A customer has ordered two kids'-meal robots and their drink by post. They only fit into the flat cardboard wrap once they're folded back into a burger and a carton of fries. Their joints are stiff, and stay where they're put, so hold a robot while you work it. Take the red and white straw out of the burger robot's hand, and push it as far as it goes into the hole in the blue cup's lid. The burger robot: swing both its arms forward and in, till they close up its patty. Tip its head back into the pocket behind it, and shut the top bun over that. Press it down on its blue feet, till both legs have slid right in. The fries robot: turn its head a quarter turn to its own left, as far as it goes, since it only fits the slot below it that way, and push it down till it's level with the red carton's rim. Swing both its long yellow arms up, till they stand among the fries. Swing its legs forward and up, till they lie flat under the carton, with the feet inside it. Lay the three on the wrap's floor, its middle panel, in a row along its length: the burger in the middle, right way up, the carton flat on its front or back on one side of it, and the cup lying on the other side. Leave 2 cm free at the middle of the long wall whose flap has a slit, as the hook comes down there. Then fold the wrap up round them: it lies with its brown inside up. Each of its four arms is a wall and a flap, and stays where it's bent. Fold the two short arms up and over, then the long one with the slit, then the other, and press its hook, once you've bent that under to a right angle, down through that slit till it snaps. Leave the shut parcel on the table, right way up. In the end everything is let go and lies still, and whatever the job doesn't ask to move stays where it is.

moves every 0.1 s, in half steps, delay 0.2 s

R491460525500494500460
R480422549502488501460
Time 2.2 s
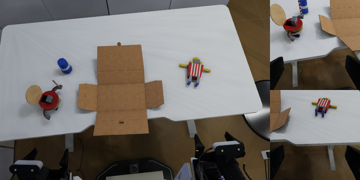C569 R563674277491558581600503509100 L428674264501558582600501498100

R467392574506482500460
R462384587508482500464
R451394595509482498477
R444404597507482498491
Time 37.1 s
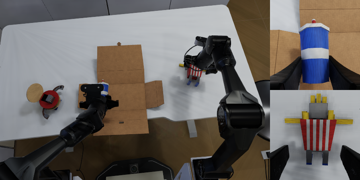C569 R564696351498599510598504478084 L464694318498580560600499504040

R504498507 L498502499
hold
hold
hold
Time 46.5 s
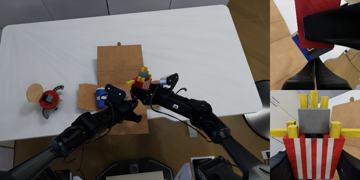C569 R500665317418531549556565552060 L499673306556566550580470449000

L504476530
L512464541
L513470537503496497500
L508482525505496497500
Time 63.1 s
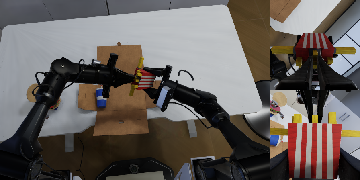C569 R504661326412512546527431568060 L497653321588546511525435571008

R461516431505470495490 L489480584516474496493
R459514429505468495490 L486478581514474495493
R456512426507466498490 L483476576514472495493
R455510423507466498490 L482474574514472495493
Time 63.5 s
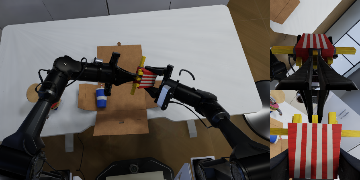C569 R505662328414513549527431567060 L498654322588546510526435571008

R453510421507464498490 L480472571516472496493
R453510421507464498490 L480472571516472494493
R453510421507464498490 L480474571516472494493
R453510421507464498490 L480474571516472494493
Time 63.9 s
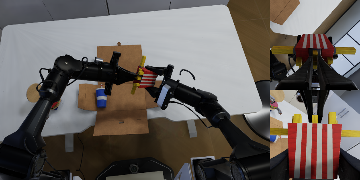C569 R506663328414513549528431567060 L498654323588547510526435571008

R453510421507464498490 L480474571514472494493
R453510421507464498490 L480474571514472494493
R453510421507464498490 L480474571514472494493
R453510421507464498490 L480474571514472494493
R453510421507464498490 L480474571514472494493
R453510421507464498490 L480474571514472494493
R500500500500500500490 L500500500500500500493
hold
R494502492 L498498508
R494502490 L496498507
R494502490 L501496504
R494502490 L506494502
R492502490 L511494499
R492502490 L514492495
R492500490 L517492492
R491498489 L520490489
R489496489501494502490 L523488485
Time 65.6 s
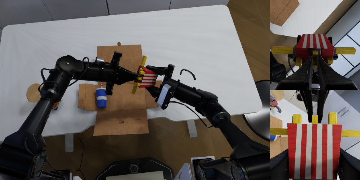C569 R506663328414514550528431567060 L499654323587547512526435571007

R487496486501494502490 L526486482
R485494486501492502490 L524486482
R485492486501492502490 L521484483499504496493
R484490483501492504490 L519482482498504493493
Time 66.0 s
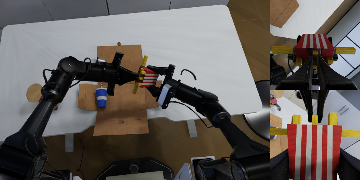C569 R507664329415515551528431567060 L500655323586549514526434571007

R484490483501492504490 L520482481498504493493
R484490483503490505490 L520482481498504493518
R482490483503490505490 L520482481498504493518
R484490483501492504490 L517482482498504493513
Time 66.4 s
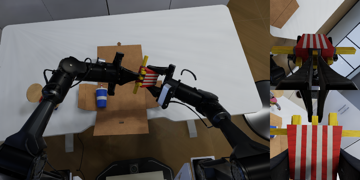C569 R507664329415516551528431567060 L500655323586549514526434571009

R495494496 L499488496
R495496496 L499488496
R495496496 L499490496
R495496496 L499490496
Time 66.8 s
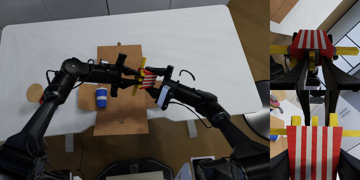C569 R506664327414515548526432568060 L503654322587547512525435572023

R495496496 L499490496
R495496496 L499490496
R497496497 L501490496
R497498497 L501492496
R497498497 L499492496
R497498497 L499492496
R497498497 L501492496
R497498497 L501492496
R497498497 L501492496
R497498497 L501492496
R497498497 L501494496
R497498497 L501494496
R497498497 L501494496
L501494498
L501494496
L501494498
L501494498
L501494498
L501494498
L501494498
L501496498
L495500495
L492502492
L492502492
L495502495
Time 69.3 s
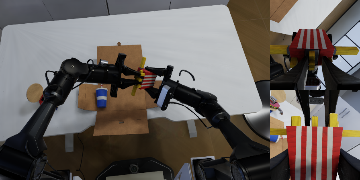C569 R505663327413514548527432568060 L502654321588546513524435572023

L497502497503502503476
R503500503 L496504499503502503476
L498502499501502502489
L498500501500500500492
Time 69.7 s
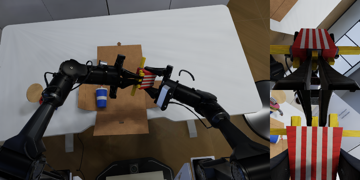C569 R505662327413513548527432568060 L502654320588546512525434571008

L498500501500500500492
L498500501500500500492
L502500501502490509492
L504500499506482516492
L508500500508474523492
R501504502 L512502501509470527492
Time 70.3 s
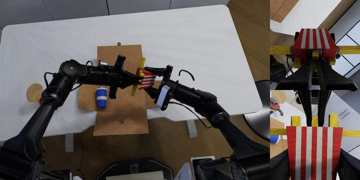C569 R505662327413513547527432568060 L502654320586549515526434570008

R501504502 L512504503509466527492
R501504502 L514504504509466527492
R501504502 L513504506510466525492
R501504502 L513504506510466525492
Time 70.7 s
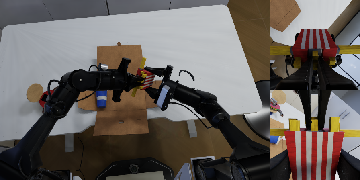C569 R505662327413513547527432569060 L504654319573561531526433570008

L509504506506474516492
L506502510504484507492
L503500511502492501492
L503500511
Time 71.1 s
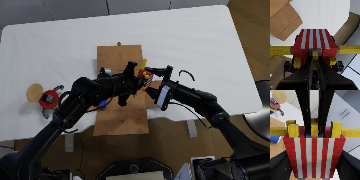C569 R505663326413514547526432569060 L505654318561568542525434570008

L501500511
L501500511
L503500511501496498514
L502500509501496498513
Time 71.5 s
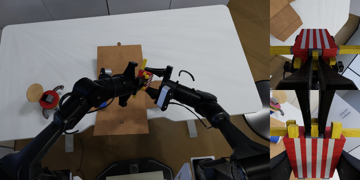C569 R505663326413514547526432569060 L505654318560568542525434570008

L502500509502496499510
L494502513
L494500513507500504500
L494500513507500504500
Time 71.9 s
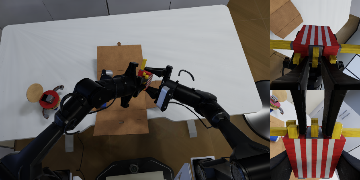C569 R505663327413514547525430566060 L507654318561567542522435573019

L493500511505500504500
L494500509
L484488498
L472474488
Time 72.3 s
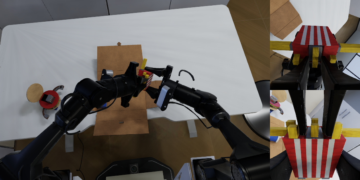C569 R505663327413514548526431568060 L507654318561567542523434572019

L462464479
L452454472
R503502503 L447448467
R507504506 L448452461
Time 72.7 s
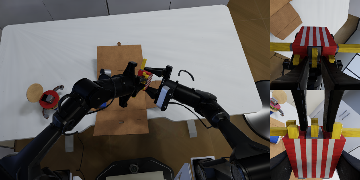C569 R504662326412513546525431568060 L504651317561566544522433571020

R508506508 L461462467
R508504508 L475484468495504505500
R508502510 L485504471490504506500
R504500507 L487510474490504506500
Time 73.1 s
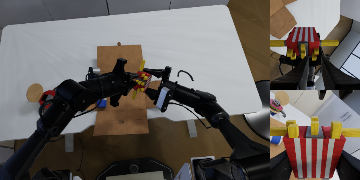C569 R504663325412513545524431568060 L499643316561563547520430569020

R503498505 L488510474490504506500
R503498505 L489510472490504506500
R501498502 L492510477491504504500
R501496502 L494508484493502502500
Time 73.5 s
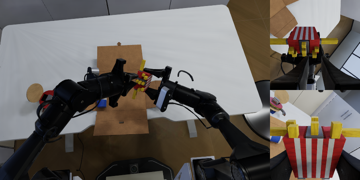C569 R504663326412514546524431568060 L498644315561565546521431569020

R501496502 L498508491
L499506496
L501506498
L501504498
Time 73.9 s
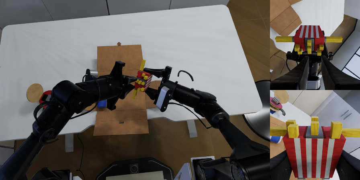C569 R504663326412514546525431568060 L497644313560567544523433571020

hold
hold
hold
hold
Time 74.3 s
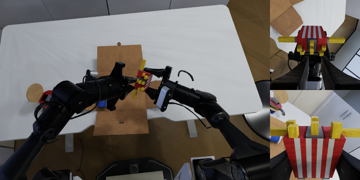C569 R504663326412514546525431568060 L497645313560567543523434571020

R498498499504496499490 L495496517501508490479
R498498499506492500490 L491496533501518480479
R496498499506488500490 L490496545501524473492
R493498496509484498490 L493502550500528471500
R491498494509484498490 L496510553499528473500
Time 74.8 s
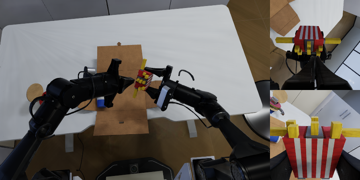C569 R505663327412513546525431568060 L495643316567562541521431570000

R492500492509484498490 L500512554499528473500
R494500492507488498490 L514516564499522479500
R494500492505490497490 L523516575502516484500
R494500492504492499490 L520510555502510492500
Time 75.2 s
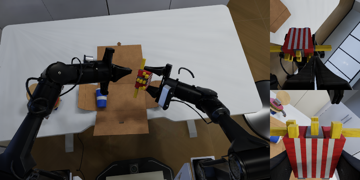C569 R504663327410512541521428567060 L494644326582549529518429568000

R495502495502494499490 L525514554501506496500
R495502495 L531516562
R497500495 L533520563
R497500497 L524518540
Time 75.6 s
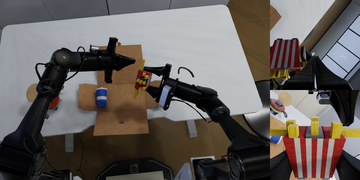C569 R504663327409512540519427566060 L498646337584546528518427566000

L516512517
L526508503
L540510498
L552516500
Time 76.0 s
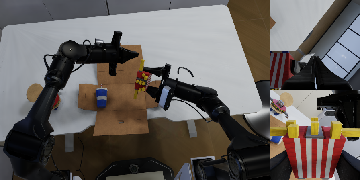C569 R504663326409512539518427566060 L500648341585546527518427566000

L555518505
L545506494
L534492482
L516480471
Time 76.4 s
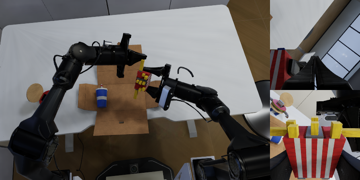C569 R504663326409512539518427566060 L509650339585546525519428567000

L506470456
L501468442
R501504502 L500472434
R501504502 L498478431
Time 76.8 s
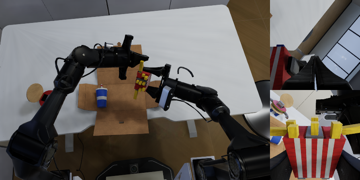C569 R503662326408511538518426565060 L507647336584547528518428567000

R503504503 L496484431499506498500
R503504503 L493492434
R501502502 L490498437
L489512443
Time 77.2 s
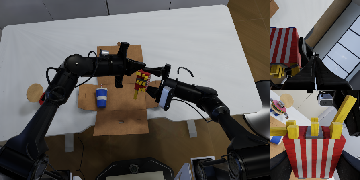C569 R503662326408512538518426565060 L505645326584547528518428567000

L487524449
L492520469
L498510485
R503496503 L503508490
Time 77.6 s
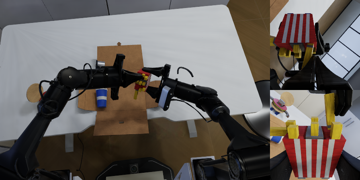C569 R503663326408513538516426566060 L502646319585545528517428567000

R503496503 L504508493
R501496502 L486502492
R501496502 L467494491
R501496502 L451488491
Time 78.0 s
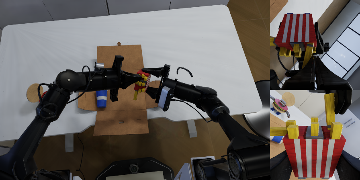C569 R503663326408513538516426566060 L502646318585545528516427566000

L444484491
L455518483
R499500498 L469550477
R497500495 L481556478
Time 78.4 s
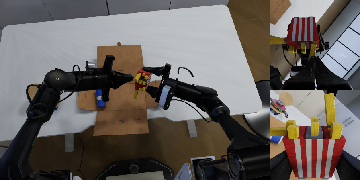C569 R504663327409512539519428566060 L493645317585546527518428567000

R497500495 L488562484
R497500495 L489566493
R499500496 L492552500
R499500498 L499556510
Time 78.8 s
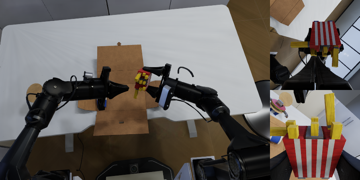C569 R504663327409512539519428566060 L491657311586546523520429568000

L505562518
L507556521
L513568526
L519574528
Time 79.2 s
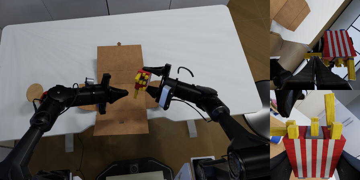C569 R504663326409512539518427566060 L491666312585545526518428566000

L520566526
L512544518
L505520512
L519514507
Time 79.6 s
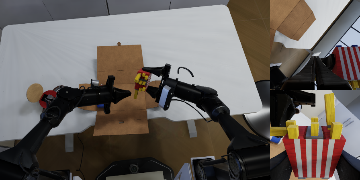C569 R504663326409512539518427566060 L493674315585545526518427566000

L536514506
L548516505
L552512508
L544496498
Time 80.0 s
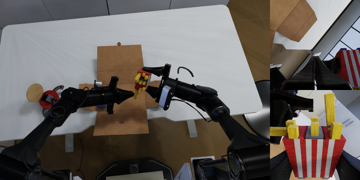C569 R504663326409512539518427566060 L498677315585546526519428567000

L535482487
L518468480
L507452475
L505442468
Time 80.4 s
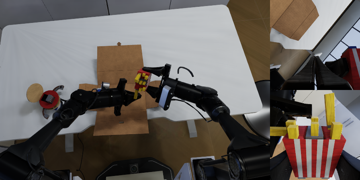C569 R504662326408512538518427566060 L502677314584547528518428567000

R502506501 L503436466
R501506502 L504432472501506498500
R501506502 L504426476501506498500
R501506502 L504426485501508496500
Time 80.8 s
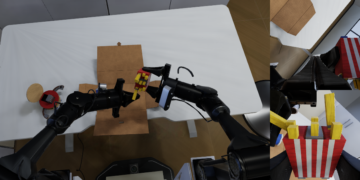C569 R503662326408511538518427566060 L501670311583547529517428568000

R501506502 L503426490501508496500
R502504501 L501430502501506496500
L502432515
L500452516
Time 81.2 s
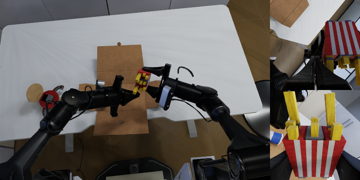C569 R504662326408512538518427566060 L501661310584547527518428567000

L498472514
R499502496 L501486513
R497502495 L500488515
R497502495 L484484512
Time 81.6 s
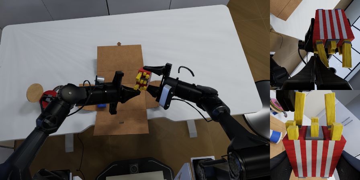C569 R504662327409512540519427566060 L501655309585547524520429567000

R499500496 L472482511
R499500496 L467480508
L476482506
L479482502
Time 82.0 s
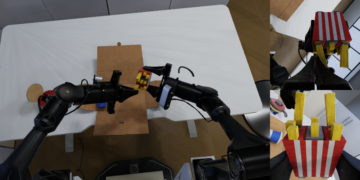C569 R504663327409512540519427566060 L498654310585547524519429568000

L479484502
L477486502
R498496499 L480490499
R499494502 L483492493
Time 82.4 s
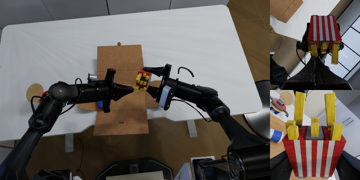C569 R504664326409513539517427566060 L495652311585546527517428568000

R499494502 L484494491
R501494504 L486496492
R501494504 L491500494
R501496504 L496502493
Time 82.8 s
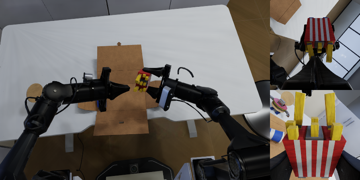C569 R504663326409513538517427566060 L492651311585545527517428567000

R501496504 L498502493
R501496504 L498502493
R501496504 L498502493
R499496502 L499502496
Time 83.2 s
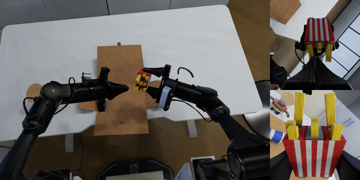C569 R504663326409513538517427566060 L492650311585545527517428567000

hold
hold
hold
hold
